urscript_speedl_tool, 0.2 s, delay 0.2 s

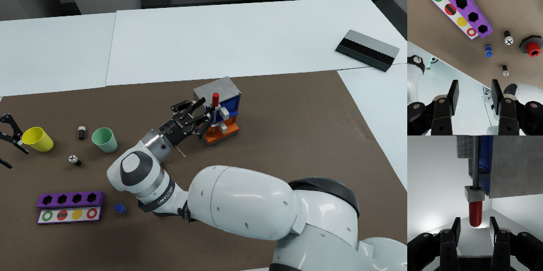R 8 551 436, 75 -14 65, -65 1 76, 43. L -475 517 244, 42 86 -29, 57 0 82, 44. Camera 810, 0 86 51, 100 0 0

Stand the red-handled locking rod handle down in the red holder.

speedl(in_tool([0.023, 0.000, 0.049, 0.00, 0.00, 0.00]), a=5) # right
rq_move(130) # right
speedl(in_tool([0.000, 0.000, 0.000, 0.00, 0.00, 0.00]), a=5) # left
rq_move(129) # left
